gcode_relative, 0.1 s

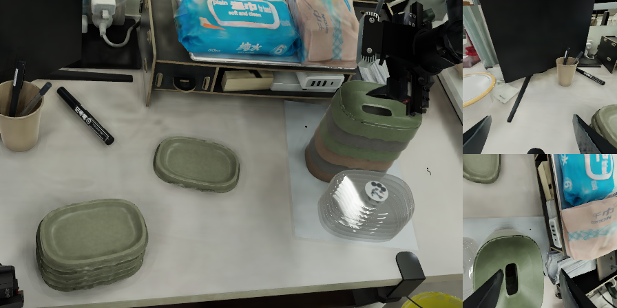R 474 -259 212, 44 26 -86, 90 -20 39, 57. L 244 329 142, 98 13 -13, 12 -99 -4, 88. Camera -105 192 772, 59 -27 -76, -17 -96 21

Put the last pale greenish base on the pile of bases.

T1 G91 G1 X-1.9 Y12.8 Z-0.7 A1.1 B1.3 C0.1 S62.0
